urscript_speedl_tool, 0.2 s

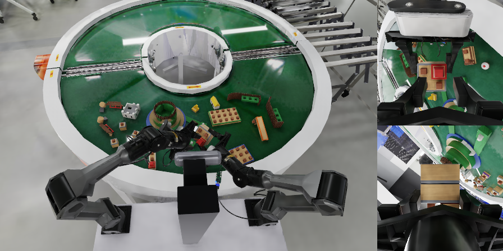R 83 731 437, -54 21 82, -51 69 -51, 63. L 30 688 399, 59 72 36, -52 68 -52, 41. Camera 920, 1 82 57, 100 -1 0

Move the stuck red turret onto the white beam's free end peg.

speedl(in_tool([0.004, 0.003, -0.002, 0.00, 0.00, -0.02]), a=5) # right
rq_move(189) # right
speedl(in_tool([0.003, 0.000, 0.059, -0.03, -0.01, -0.03]), a=5) # left
rq_move(135) # left
